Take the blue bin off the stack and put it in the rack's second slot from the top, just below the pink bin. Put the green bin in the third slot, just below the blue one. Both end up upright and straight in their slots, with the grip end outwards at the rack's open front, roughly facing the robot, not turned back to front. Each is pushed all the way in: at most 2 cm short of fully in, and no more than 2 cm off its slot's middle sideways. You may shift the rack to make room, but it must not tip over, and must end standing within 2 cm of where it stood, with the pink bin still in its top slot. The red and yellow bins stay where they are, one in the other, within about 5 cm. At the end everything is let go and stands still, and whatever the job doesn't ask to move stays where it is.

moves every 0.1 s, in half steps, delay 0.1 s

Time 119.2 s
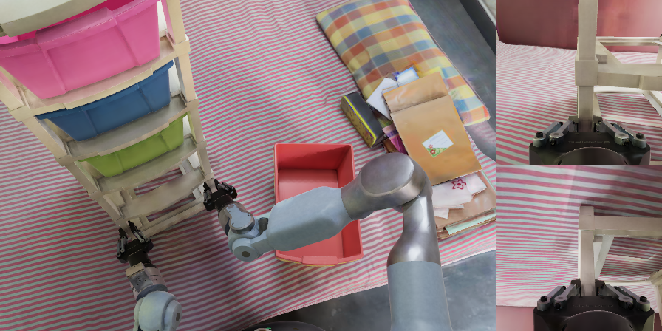C566 R473784366460558571413500450019e577689327 L419780335455535582588500548018e440754184

R509490471501502502490 L499492504501514502490
R510492469501502502490 L499492504502514500490
R510492469500502500490 L497492503502514500490
R508492469500502500490 L499492504502514500490
R508492469501502502490 L499492504501516502490
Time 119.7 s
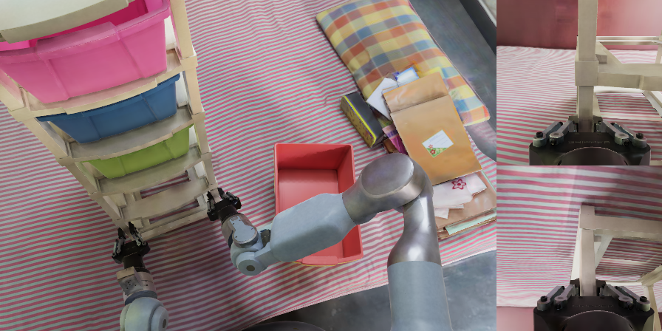C566 R477783358462558572411500454021e577689327 L419780335467536587594500535018e432748180

R508494469501502502490 L500492502501516502490
R506494467500502500490 L498494501501514502490
R506494467500502500490 L497492503502514500490
R504494466502502500490e500518498 L499492504502514500490
R502494466e500522498 L497492503501514502490e481484493
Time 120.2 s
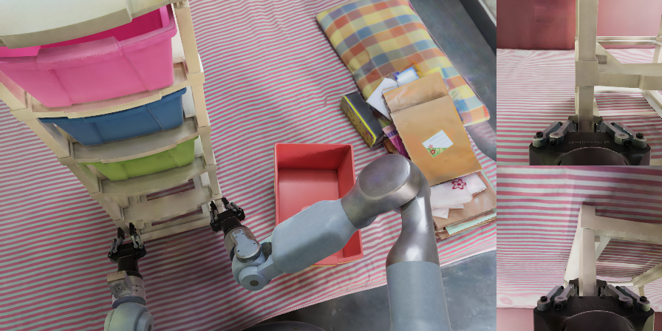C566 R480783352465558574410500457023e576690327 L420780335478536591597500523019e425743178

R502496466500502502490 L499494504501514502490
R503496464 L499492504502514500490
R501496463500502502490 L499492504502514500490
R498496465 L497492503502514500490
R496496474 L497492503501508502490
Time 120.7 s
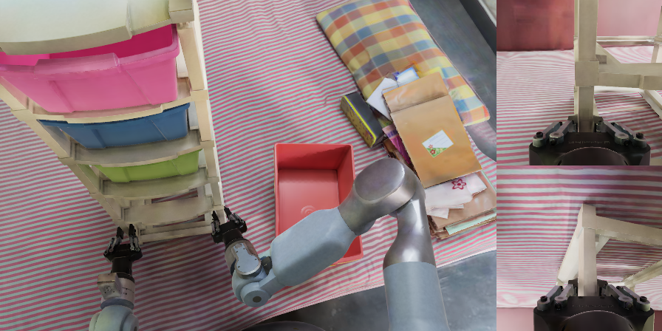C566 R482783344467557575408500460026e575694326 L421780335491536593600500509019e420738177

R497496479500500500490 L497492503501506502490
R498496477e495516497 L499492504502508500490
R498496477e499518498 L499492504502508500490
R496496484 L497490503
R497496487500500502490 L499490504504504501490
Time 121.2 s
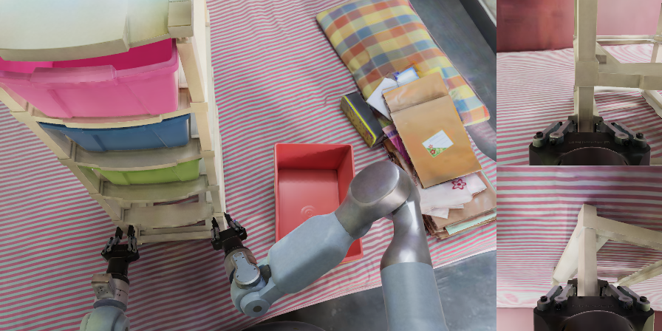C566 R482783341468557575408500461027e573696326 L421780335496536593600500504019e417736177

R498496485 L499490506
R497502487 L499496506
R494506490 L497502505
R494504492 L497500505
R496504493 L497498503
